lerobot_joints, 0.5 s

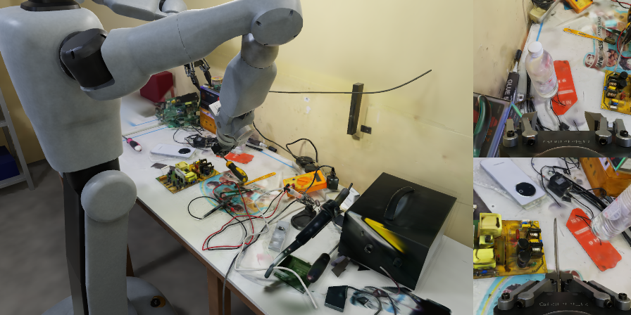R joints -133 -50 53 118 63 3 6, 399 -75 104, 31 60 -74, 95 -17 26, 5. L joints -54 -34 101 -93 -61 30 51, 512 184 257, 13 -47 -87, -97 -26 -1, 64. Camera -217 -922 684, 54 68 -49, 78 -62 0
{"right_j1.pos": -133.3, "right_j2.pos": -49.9, "right_j3.pos": 52.6, "right_j4.pos": 118.3, "right_j5.pos": 63.2, "right_j6.pos": 3.0, "right_j7.pos": 6.1, "right_grip.pos": 5, "left_j1.pos": -53.5, "left_j2.pos": -33.7, "left_j3.pos": 100.6, "left_j4.pos": -93.0, "left_j5.pos": -61.3, "left_j6.pos": 30.2, "left_j7.pos": 51.3, "left_grip.pos": 62}

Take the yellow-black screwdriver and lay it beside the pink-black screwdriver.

{"right_j1.pos": -135.0, "right_j2.pos": -58.9, "right_j3.pos": 62.0, "right_j4.pos": 122.0, "right_j5.pos": 74.7, "right_j6.pos": -6.4, "right_j7.pos": 13.4, "right_grip.pos": 0, "left_j1.pos": -53.2, "left_j2.pos": -35.1, "left_j3.pos": 104.5, "left_j4.pos": -99.0, "left_j5.pos": -59.5, "left_j6.pos": 23.6, "left_j7.pos": 50.1, "left_grip.pos": 47}
